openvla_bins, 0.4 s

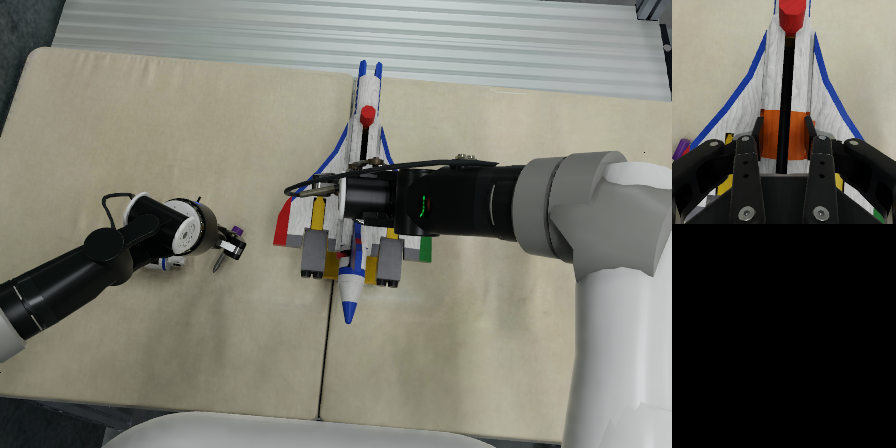R 34 -58 885, -4 -15 99, 100 5 5, 38. L -177 15 975, 17 7 98, 87 45 -18, 28. Camera 962, 0 -40 -92

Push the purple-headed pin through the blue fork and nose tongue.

128 127 126 128 128 128 0 129 128 129 127 127 124 80
